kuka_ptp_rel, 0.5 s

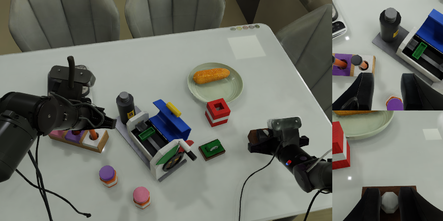R joints -17 94 -25 -21 -31 13, 359 -339 71, 82 -1 -57, -2 -100 -1, 17. L joints -26 90 -82 -2 51 2, 381 116 238, 51 -24 -82, -42 -91 0, 25. Camera 13 7 743, 57 -9 -82, -16 -99 0

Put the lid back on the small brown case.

R: PTP_REL {A1 22.37, A2 -10.72, A3 -6.81, A4 16.95, A5 18.49, A6 -8.49}
R: GRIP(0.0)
L: GRIP(26.0)
